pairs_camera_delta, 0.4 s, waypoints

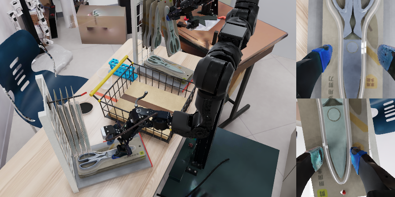R 104 -372 1206, -55 17 82, -71 43 -56, 36. L -144 204 1031, -59 70 41, -34 -68 65, 62. Camera 965, 0 -69 -72

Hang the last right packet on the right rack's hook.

R: position x=-12 y=+0 z=+11 rotation rx=+0.2 ry=-0.4 rz=+0.3 grip=-22 | L: position x=+11 y=-37 z=-35 rotation rx=-0.3 ry=+0.1 rz=+0.3 grip=+1
